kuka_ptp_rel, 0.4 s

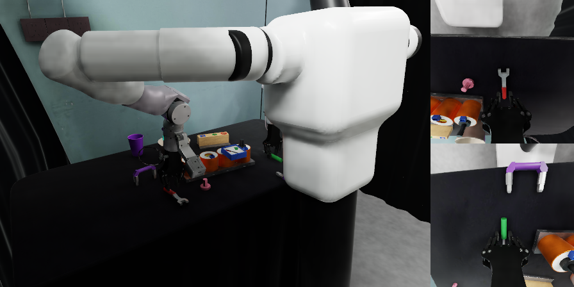R joints 85 43 -117 -85 -27 -40 50, 399 -217 13, -4 0 -100, -4 100 0, 29. L joints -98 58 126 -116 38 -15 -55, 335 250 48, 17 2 -98, -12 99 0, 28. Camera -438 532 525, 80 -46 -39, -50 -87 -1

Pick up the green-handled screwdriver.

R: PTP_REL {A1 -0.20, A2 -0.05, A3 -0.12, A4 -0.10, A5 -0.23, A6 0.32, A7 -0.15}
R: GRIP(0.0)
L: GRIP(29.4)
